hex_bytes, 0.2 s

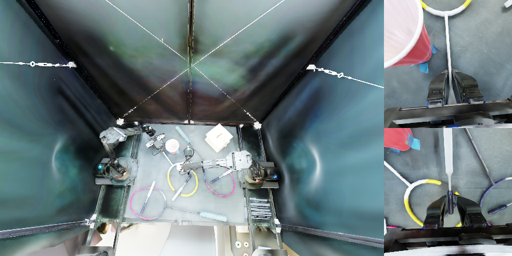R -1 1187 267, 3 97 23, 100 -3 0, 17. L -223 1227 423, 34 83 -43, -79 1 -61, 7. Camera 1242, 2 89 45, 100 -2 0

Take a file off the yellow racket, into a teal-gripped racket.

8B69108468BA7F152FFFF800800800800800800FFF
